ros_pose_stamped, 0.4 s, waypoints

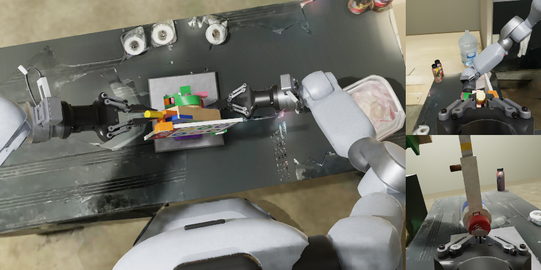R 412 -70 125, 10 96 -26, 98 -14 -11, 0. L 342 60 471, -1 -88 -48, -100 2 -2, 15. Camera 118 1 1500, 16 -3 -99, -18 -98 0
right_pose: {position: {x: 0.4123, y: -0.0699, z: 0.1252}, orientation: {x: -0.620, y: -0.496, z: -0.428, w: 0.432}}
right_gripper: {position: 0.0000}
left_pose: {position: {x: 0.3417, y: 0.0605, z: 0.4709}, orientation: {x: 0.597, y: -0.619, z: 0.364, w: 0.358}}
left_gripper: {position: 0.0150}

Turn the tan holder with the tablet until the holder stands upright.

right_pose: {position: {x: 0.4124, y: -0.0699, z: 0.1252}, orientation: {x: -0.620, y: -0.496, z: -0.427, w: 0.432}}
left_pose: {position: {x: 0.3350, y: -0.0260, z: 0.4916}, orientation: {x: 0.625, y: -0.656, z: 0.308, w: 0.292}}
left_gripper: {position: 0.0000}
